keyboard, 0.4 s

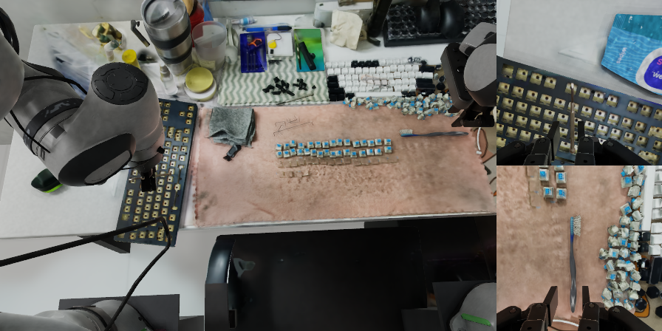R 449 717 386, 0 100 0, -3 0 100, 30. L -217 751 270, -15 99 1, -20 -4 98, 23. Camera 811, -1 94 35, 100 1 0

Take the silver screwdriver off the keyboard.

L> f11
